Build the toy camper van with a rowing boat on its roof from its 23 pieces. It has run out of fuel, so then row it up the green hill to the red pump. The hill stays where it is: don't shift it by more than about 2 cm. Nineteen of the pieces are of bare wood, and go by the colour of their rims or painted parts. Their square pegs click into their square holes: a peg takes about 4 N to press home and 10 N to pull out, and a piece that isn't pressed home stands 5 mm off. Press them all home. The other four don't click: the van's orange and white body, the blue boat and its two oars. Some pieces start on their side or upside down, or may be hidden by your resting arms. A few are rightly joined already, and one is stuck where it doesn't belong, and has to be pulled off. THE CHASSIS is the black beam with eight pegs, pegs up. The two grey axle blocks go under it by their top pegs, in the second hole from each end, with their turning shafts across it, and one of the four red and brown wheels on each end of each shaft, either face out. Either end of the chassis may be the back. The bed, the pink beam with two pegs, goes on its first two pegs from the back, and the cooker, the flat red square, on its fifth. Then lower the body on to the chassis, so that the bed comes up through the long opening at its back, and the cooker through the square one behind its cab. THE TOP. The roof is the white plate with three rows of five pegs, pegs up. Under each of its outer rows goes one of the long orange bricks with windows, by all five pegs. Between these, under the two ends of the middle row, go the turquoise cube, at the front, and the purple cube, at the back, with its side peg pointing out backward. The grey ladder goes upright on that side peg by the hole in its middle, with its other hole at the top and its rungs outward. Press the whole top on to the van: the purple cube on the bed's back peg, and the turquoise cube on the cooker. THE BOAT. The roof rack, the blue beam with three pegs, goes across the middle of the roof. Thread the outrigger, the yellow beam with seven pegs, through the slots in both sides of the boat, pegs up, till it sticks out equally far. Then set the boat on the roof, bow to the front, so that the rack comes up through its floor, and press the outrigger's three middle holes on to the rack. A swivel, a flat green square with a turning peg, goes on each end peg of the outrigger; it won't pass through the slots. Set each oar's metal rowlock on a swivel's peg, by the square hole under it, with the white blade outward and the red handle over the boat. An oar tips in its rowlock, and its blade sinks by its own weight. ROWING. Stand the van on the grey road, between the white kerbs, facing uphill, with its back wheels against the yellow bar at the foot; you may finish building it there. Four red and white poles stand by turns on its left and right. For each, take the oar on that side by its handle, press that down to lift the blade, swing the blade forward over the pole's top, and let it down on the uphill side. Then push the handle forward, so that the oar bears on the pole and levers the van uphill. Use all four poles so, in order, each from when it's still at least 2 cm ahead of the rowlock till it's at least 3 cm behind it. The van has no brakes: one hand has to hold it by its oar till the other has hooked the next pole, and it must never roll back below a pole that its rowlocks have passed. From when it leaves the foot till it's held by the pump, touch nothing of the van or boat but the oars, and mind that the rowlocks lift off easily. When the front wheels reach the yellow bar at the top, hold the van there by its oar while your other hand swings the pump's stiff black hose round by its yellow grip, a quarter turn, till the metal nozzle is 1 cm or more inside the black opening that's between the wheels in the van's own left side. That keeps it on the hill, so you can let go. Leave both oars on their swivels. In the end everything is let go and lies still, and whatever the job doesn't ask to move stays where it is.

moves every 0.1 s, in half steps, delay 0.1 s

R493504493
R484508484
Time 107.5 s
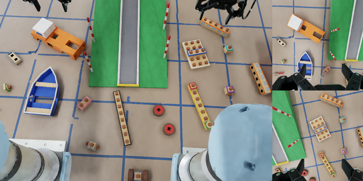C568 R568648377503600498597497475087 L428639378498600501600502501087

R475512478
R476510480
R474512477500496500500
R473512475
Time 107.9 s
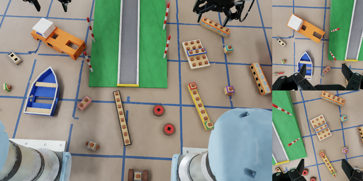C568 R566649375503600498597497475087 L428639378498600501600502501087

R471514472500494500500
R467516470500492500500
R467516470501492502500
R466518468501492502500
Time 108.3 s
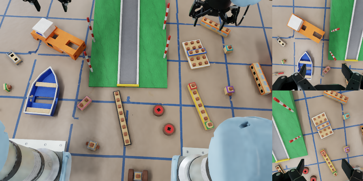C568 R562651371503600498597497477087 L428639378498600501600502501087

R472514473503494501500
R470514475502494499472
R469514473502494499472
R468516471500494500472
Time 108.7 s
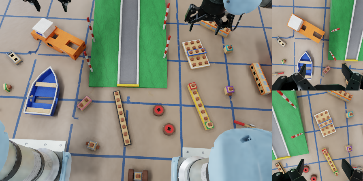C568 R559653368502600498598497480087 L428639378498600501600502501087

R467518470500494500490
R467518470500492500487
R467518470500492500500
R466518468501492502500
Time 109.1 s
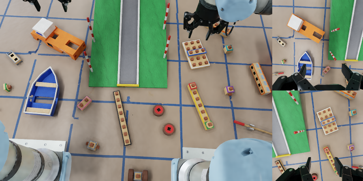C568 R555655365502600498598497483059 L428639378498600501600502501087

R467518470501492502500
R467518470501492502500
R467518470500492500500
R466518468500492500500
